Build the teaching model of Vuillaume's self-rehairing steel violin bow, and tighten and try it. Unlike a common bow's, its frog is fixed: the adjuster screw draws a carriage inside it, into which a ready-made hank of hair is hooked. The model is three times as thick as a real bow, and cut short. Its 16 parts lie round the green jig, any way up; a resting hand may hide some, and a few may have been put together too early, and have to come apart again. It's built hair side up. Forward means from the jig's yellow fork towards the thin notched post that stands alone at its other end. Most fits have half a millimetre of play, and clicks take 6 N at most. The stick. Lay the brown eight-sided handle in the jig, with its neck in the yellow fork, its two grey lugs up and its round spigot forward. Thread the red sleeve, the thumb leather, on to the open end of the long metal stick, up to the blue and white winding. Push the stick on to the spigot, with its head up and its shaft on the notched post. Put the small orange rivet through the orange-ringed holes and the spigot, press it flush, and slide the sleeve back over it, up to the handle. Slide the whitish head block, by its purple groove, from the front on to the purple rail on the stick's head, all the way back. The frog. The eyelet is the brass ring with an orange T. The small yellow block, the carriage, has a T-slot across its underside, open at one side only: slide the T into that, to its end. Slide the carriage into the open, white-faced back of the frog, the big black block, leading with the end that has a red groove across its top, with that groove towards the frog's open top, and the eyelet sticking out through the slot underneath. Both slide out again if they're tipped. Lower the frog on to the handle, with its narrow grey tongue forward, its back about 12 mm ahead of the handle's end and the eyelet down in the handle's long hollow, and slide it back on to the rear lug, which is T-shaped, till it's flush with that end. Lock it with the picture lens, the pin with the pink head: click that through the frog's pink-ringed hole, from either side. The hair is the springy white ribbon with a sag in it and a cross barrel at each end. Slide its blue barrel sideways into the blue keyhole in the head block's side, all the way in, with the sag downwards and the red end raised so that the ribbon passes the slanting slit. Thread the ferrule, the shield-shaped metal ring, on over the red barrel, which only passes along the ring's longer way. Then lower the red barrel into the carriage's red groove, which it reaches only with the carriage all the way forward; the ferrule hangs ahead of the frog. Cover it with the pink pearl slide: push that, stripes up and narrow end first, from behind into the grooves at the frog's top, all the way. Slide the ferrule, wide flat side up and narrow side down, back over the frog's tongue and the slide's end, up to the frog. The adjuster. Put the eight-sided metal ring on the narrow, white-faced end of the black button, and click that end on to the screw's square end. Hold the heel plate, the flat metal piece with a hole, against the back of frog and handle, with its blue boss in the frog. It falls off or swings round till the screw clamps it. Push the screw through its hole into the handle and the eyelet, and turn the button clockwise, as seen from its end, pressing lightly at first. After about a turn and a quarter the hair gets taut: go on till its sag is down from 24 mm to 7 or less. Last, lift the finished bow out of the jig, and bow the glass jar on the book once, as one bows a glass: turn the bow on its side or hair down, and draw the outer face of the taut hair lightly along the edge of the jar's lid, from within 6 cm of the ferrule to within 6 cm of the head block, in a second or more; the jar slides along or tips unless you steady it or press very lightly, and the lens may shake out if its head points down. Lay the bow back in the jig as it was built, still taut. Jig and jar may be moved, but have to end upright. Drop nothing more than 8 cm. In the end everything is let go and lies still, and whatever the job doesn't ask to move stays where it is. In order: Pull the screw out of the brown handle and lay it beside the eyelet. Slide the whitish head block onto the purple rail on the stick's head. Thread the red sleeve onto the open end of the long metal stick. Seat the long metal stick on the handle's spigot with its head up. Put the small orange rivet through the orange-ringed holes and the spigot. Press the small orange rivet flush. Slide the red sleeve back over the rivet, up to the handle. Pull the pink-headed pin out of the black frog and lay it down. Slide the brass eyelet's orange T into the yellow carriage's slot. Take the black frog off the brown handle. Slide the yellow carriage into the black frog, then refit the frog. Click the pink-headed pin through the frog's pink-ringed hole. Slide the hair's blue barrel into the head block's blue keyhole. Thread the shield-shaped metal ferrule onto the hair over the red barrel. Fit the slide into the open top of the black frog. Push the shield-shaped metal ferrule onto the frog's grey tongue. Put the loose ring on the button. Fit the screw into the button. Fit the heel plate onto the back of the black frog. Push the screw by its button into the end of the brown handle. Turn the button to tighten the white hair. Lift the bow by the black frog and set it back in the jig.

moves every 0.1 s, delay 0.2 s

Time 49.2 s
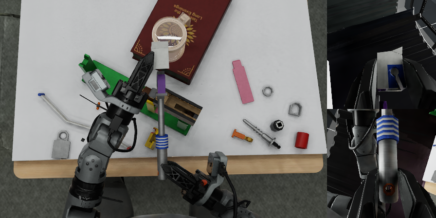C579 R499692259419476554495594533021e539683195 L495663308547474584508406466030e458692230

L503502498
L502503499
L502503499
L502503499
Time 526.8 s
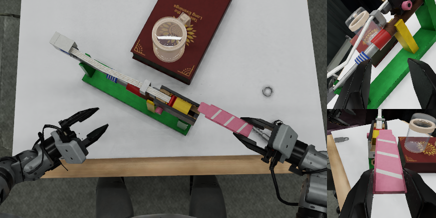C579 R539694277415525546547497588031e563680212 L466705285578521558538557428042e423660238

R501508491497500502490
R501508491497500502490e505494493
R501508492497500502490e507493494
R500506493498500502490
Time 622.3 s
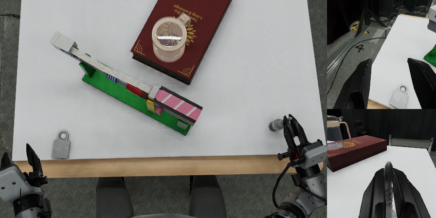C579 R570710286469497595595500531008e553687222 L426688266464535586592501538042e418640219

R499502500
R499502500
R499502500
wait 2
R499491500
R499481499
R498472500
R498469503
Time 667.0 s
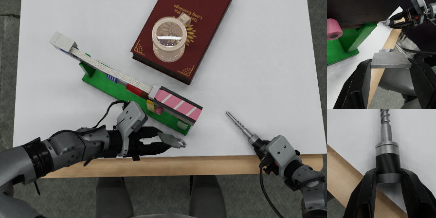C579 R560737272453570553574499567026e570674215 L502706272587549509539443428042e429657249

R498473507516499493490 L518482488508516510490
R498478507520497490490 L518484490508516511490
R500479506520496488490 L518485491507516511490
R500480505520496487490 L518486493507516511490
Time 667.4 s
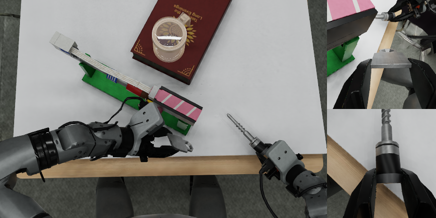C579 R560730269456570557573491568026e572669209 L507700270582558500531457415042e432652254

R500480504521496487490 L518487496507516511490
R500482503521496487490 L517488499508515511490
R499482502520496488490 L517489502508514511490
R499483501519495488490 L516490504508514511490
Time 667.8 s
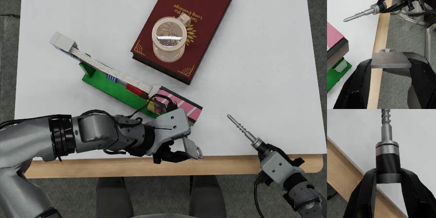C579 R560725269465562570565462566026e571667203 L515694267570570489514471405042e443644262

R500484500519495487490 L516491506508514511490
R500486499520496487490 L514494509509514510490e532488507
R501488497519496487490 L513496512509514510490e532490505
R500489496518496487490 L511498515510514510490
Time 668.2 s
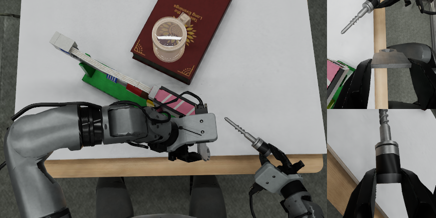C579 R560721268469552580555442559026e570667200 L520691267559579483499480402042e453638266

R500489496518496487490 L510499518511514511490
R500490496518497488490 L506505520510514511490
R500491496517497488490 L503508522510514511490
R498491496517497487490 L500512525511514510490
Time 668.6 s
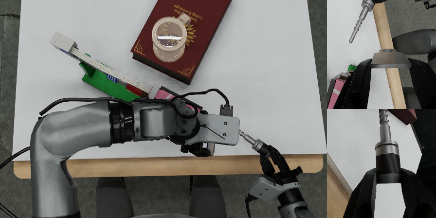C579 R559718267473536589540420545026e567669198 L525692270542589481478490403042e466635267

R498491497517496487490 L498515527511514510490
R498492498515497489490 L495516527510512509490
R499495498512498491490 L494514525509510507490
R499496498509499493490 L493511521507507506490
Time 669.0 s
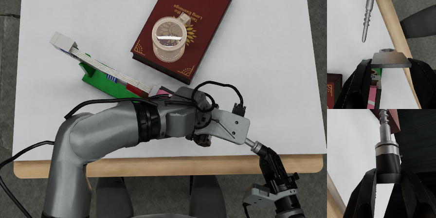C579 R558716266473524593526409531026e565670197 L525697275530594484463496407042e474635266

R500497498507499495490 L494510517505506505490
R499497498505499497490 L496507514505504503490
R497497498508499494490 L497503511504502502490
R495495498512498491490 L498500507
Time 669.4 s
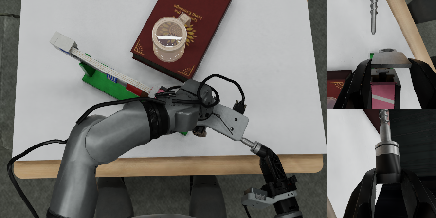C579 R557714266472516595517404521026e564672197 L523701280521597487453499412042e477637265

R496496498510499493490 L499499506
R496497498509498493490 L500499506
R495496498510498493490 L500499506
R494496498510498492490 L500499505
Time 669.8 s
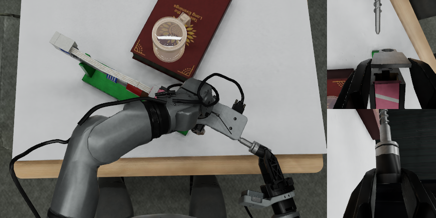C579 R556713266471507596508401510026e563674198 L523702281520597488452499412042e478638265

R496498498506499496490 L499499505
R498500498503500499490 L499499505
L499499505
L499499505
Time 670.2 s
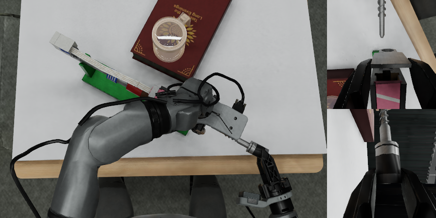C579 R554712266469500595500400500026e562675199 L523702281520597488452499412042e478638265

L499499505
L500499504
L500499503
hold
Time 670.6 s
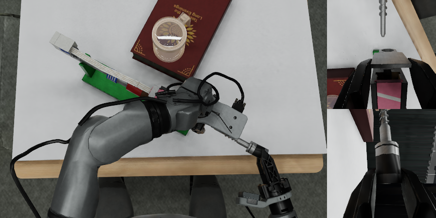C579 R554712266470500595500400500026e562675199 L523702282520597488452500412042e478638265

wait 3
L498499502
L495500502500500499490
L493500503
L492501502500501499490
L495502500
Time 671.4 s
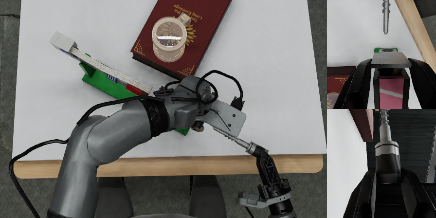C579 R554712266470499595500400500026e562675199 L522701283521597489453500412042e477638265

L497501500
hold
hold
hold
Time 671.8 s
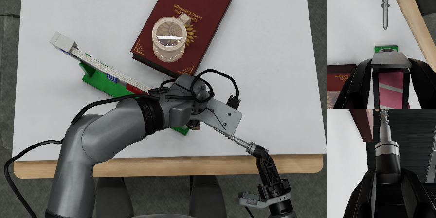C579 R554712266470499595501400500026e562675199 L521701283521597490452501413042e475637266

hold
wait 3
L498501500
L497501501
L497501501
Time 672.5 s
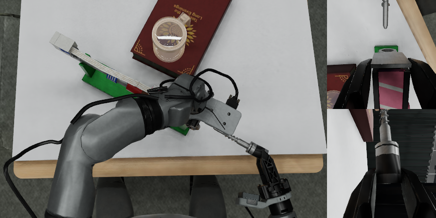C579 R554712266470499595501400500026e562675199 L520701284522597489452501412042e475637266

hold
hold
hold
L499500501
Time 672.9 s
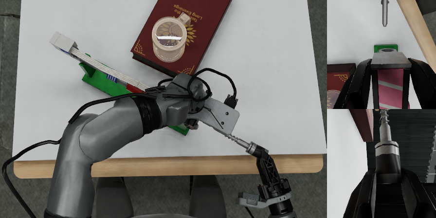C579 R554712266470499595501400500026e562675199 L519702284522597489452501412042e474637266

L497499502
L498499502
L498500501
L499500502
hold
L499500502
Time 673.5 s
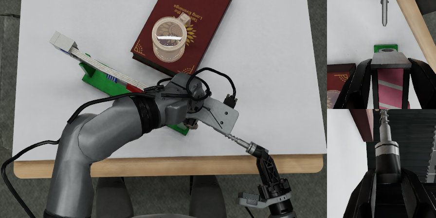C579 R554712266470499595501400500026e561675199 L519701284522597489451501413042e474637266

L499500502
L499500502
L499500502
L499500502
L499500502
L499500502
R495499503
R490499505501499501490
R487499507
R491499505
R492499504501498500490
R492499504
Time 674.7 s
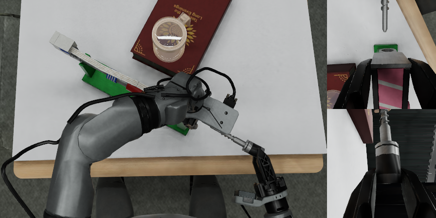C579 R552712267470499595502400499026e561676199 L519701284522597489451501413042e474637266

R490499505501498501490
R490499505
R490498506502499501490
R492499504
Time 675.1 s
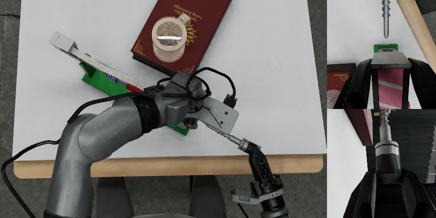C579 R549712268469498595504400499026e560677199 L519701284522597489451501413042e474637266

R494499503
R496499502
R497499502
R497498502
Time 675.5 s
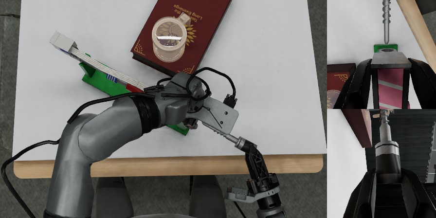C579 R548712269469497595504400498026e559678199 L519701284522597489451501413042e474637266

R497498502
R498499502
R498499502
R498499501
R498499501
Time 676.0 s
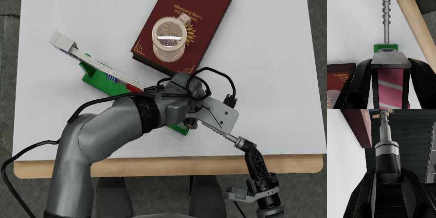C579 R548712269469496595504400497026e559678199 L519701284522597489451501413042e474637266

R498499501
R498499501
R498499501
R498499501
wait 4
R498500501
R496500502
R495500503499500500490
R494499504
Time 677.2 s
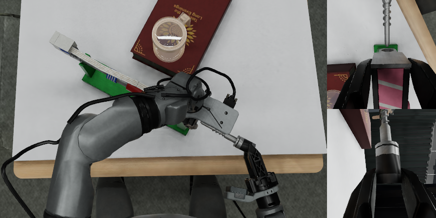C579 R547712269468496595504400497026e559678199 L519701284522597489451501413042e474637266

R496499502
hold
hold
hold
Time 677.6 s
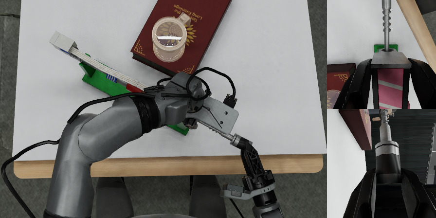C579 R545711270468497595504400498026e558678199 L519701284522597489451501413042e474637266

R498501501
R495501502
R493500503
R492499504
R495499503
R497499502
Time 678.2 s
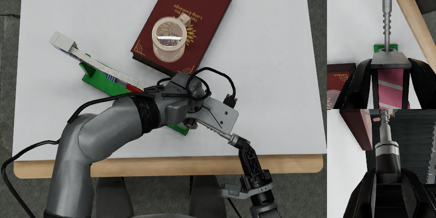C579 R544712271469497595504400499026e557679199 L519701284522597489451501413042e474637266

R499499502
R499499502
hold
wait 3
L500500500500500500509
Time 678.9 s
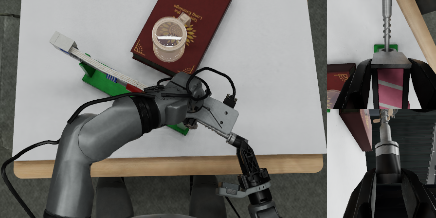C579 R543712272469497595504400498026e557679199 L519701284522597489451501413042e474637266

hold
hold
hold
hold
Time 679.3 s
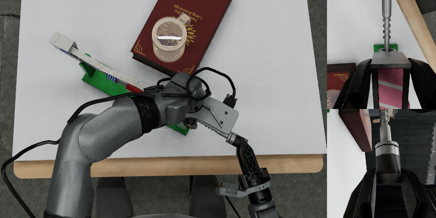C579 R543712272469497595504400498026e557679199 L519701284522597489451501413042e474637266

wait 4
R498500501
R495500502
R493500503
R494500503
R494500504
R493500504
R492500504
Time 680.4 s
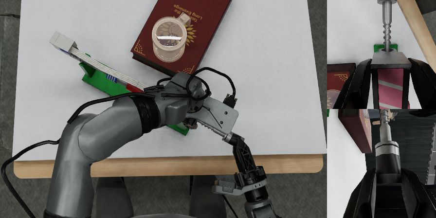C579 R540712273469497595504400498026e556680199 L519701284522597489451501413042e474637266

R493500503
R494500503
R493500503
R492500503
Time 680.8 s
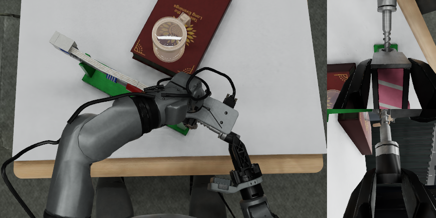C579 R538712274469497595504400498026e554681200 L519701284522597489451501413042e474637266

R493499503
R493499504
R493499504
R492500504
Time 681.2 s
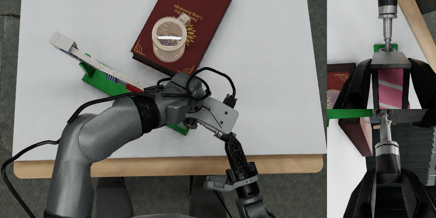C579 R536712275469497595504400499026e553682200 L519701284522597489451501413042e474637266

R493500503
R492500503
R492500503
R491499504
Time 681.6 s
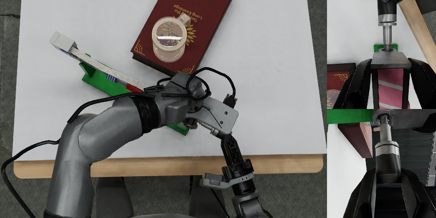C579 R534712276469497595504400499026e552682200 L519701284522597489451501413042e474637266

R492499503
R495499502
R497500501
hold
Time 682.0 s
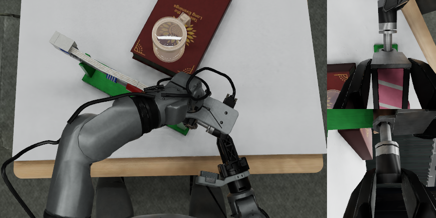C579 R531712278469498595504400499026e551683201 L519701284522597489451501413042e474637266

hold
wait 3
R497500501
R495500502
R493500504
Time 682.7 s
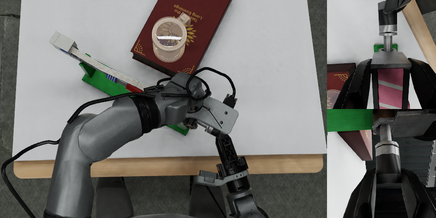C579 R531712278469497595504400498026e550684201 L519701284522597489451501413042e474637266

R492499504
R491499504
R491499504
R491498504
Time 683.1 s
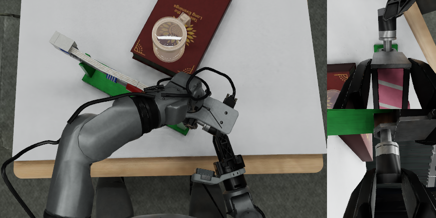C579 R529712279470498595504400499026e549684202 L519701284522597489451501413042e474637266

R489498504
R500500500500500500490
R500500500
hold
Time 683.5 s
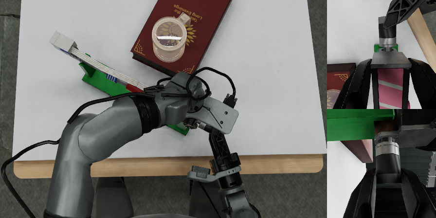C579 R527712280470498595504400499026e548685202 L519701284522597489451501413042e474637266

hold
hold
hold
R500500500500499500514
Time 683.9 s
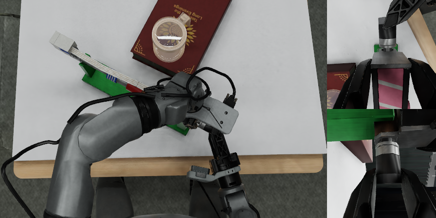C579 R527712280470497595504400498026e548685202 L519701284522597489451501413042e474637266

R500500500500499500514
R500500499499499500511
hold
hold
hold
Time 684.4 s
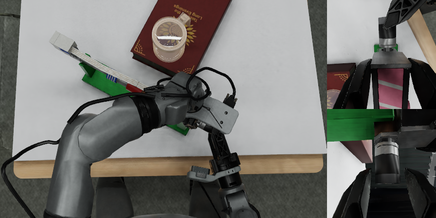C579 R527712280470497595503400498038e548685202 L519701284522597489451501413042e474637266

hold
hold
hold
hold
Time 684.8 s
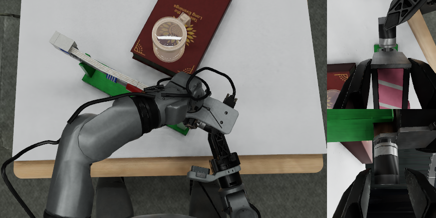C579 R527712280469498595503400499038e548685202 L519701284522597489451501413042e474637266

hold
R502501494501501501500
R504501487
R506501482
R506501481
R501495479494503497500
R496490477488505494500
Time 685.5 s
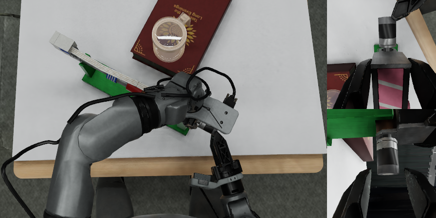C579 R529712274470498595504400499038e548682197 L519701284522597489451501413042e474637266

R494486479485504493500
R493485482485502493500
R495487484485496496500
R497489485485492499500
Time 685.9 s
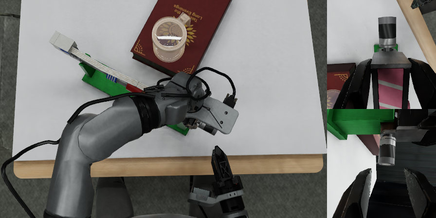C579 R528710266475515596498401515038e547676188 L519701284522597489451501413042e474637266

R498492490486493508500
R500494494488498515500
R501496497489501519500
R502498496488501519500
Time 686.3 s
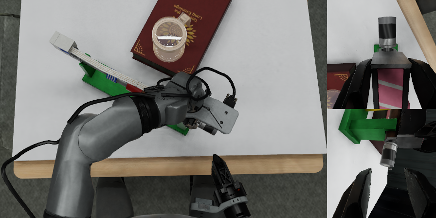C579 R527707261466532588500406534038e552668184 L519701284522597489451501413042e474637266

R503498497488501520500
R504498498489501520500
R504499499490501520500
R505500500490501520500
